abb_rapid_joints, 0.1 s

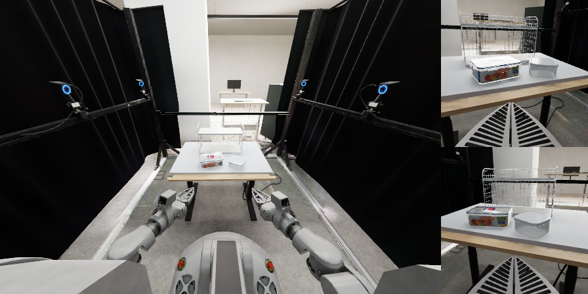R joints -112 -9 1 -131 4 -14 15, 328 -143 105, 91 33 -26, 34 -94 0, 0. L joints 112 10 -7 -130 -8 12 -20, 329 179 106, 91 -33 -25, -35 -94 0, 0. Base. Camera -123 26 621, 87 1 -49, 1 -100 0
T_ROB_R: MoveAbsJ [-112.0,-9.3,1.3,-131.3,4.1,-13.5,15.0], vmax, fine, tool0;
T_ROB_R: g_MoveTo 0.0;
T_ROB_L: MoveAbsJ [112.0,10.3,-7.4,-129.7,-7.6,12.1,-19.7], vmax, fine, tool0;
T_ROB_L: g_MoveTo 0.0;
Set_base [0.0,0.0,0.0];

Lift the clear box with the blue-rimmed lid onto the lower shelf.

Set_base [9.7,1.2,0.0];
